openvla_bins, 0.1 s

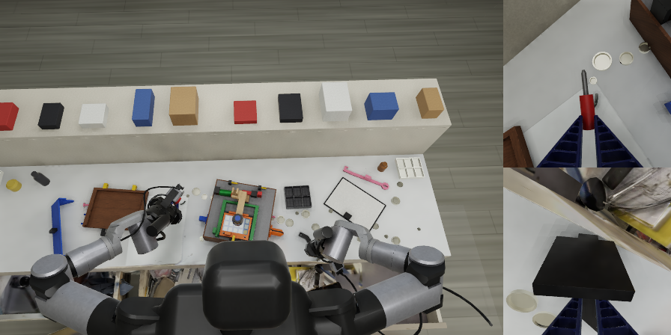R 235 300 1325, -7 32 94, -85 47 -22, 15. L -290 137 1317, 19 -24 95, 81 58 -2, 14. Camera 1341, 1 -42 -91

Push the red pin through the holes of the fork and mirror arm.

128 128 128 128 128 128 0 134 124 126 135 130 141 0
